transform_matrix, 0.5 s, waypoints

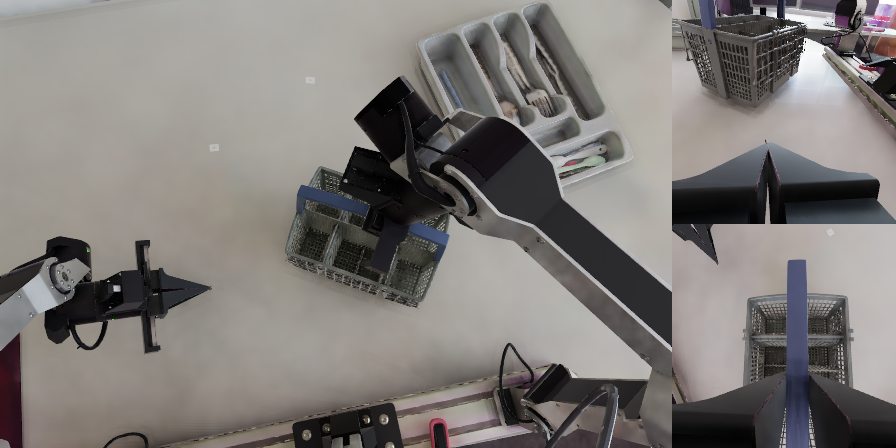R 294 -89 226, 15 25 -96, 85 -52 0, 16. L 264 179 82, 0 -89 -46, -100 -1 2, 0. Camera 151 -11 761, 25 -5 -97, -19 -98 0
right matrix: 0.495 0.855 0.155 0.294 0.817 -0.519 0.252 -0.089 0.296 0.001 -0.955 0.226; gripper: 0.016
left matrix: 0.023 -1.000 0.004 0.264 -0.459 -0.014 -0.888 0.179 0.888 0.018 -0.459 0.082; gripper: 0.000

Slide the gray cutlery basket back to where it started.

right matrix: 0.218 0.973 0.078 0.310 0.925 -0.231 0.300 -0.030 0.310 0.007 -0.951 0.232; gripper: 0.000
